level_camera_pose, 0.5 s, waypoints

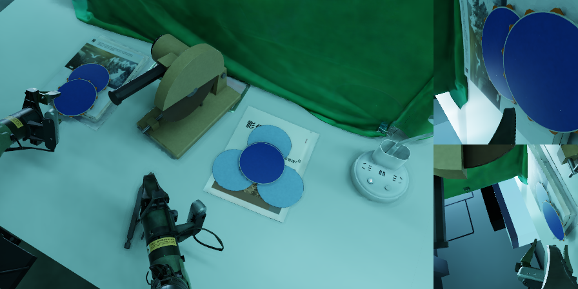R -136 684 271, -29 18 94, -19 95 -25, 26. L -412 750 511, 29 54 79, -19 84 -50, 70. Camera 829, 1 88 47, 100 -1 0
R466671318471518594481595475026 L397687378529554579481584450070

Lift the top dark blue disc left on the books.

L398690378531547583483588456070
